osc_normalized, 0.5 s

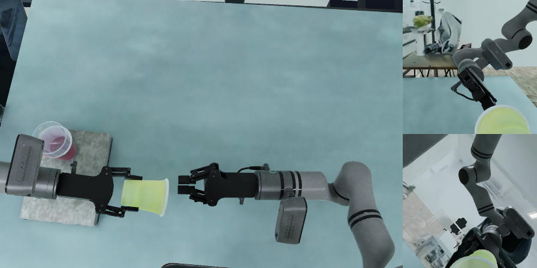R 265 47 205, -8 99 7, 64 -1 77, 19. L 244 148 193, -1 -96 -27, -100 1 0, 54. Camera 126 6 963, 30 2 -95, 7 -100 0

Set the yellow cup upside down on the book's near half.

[-0.024, -0.228, 0.214, 0.000, 0.000, 0.000, 0.41, -0.003, 0.302, -0.084, 0.558, -0.005, 0.007, -0.23]
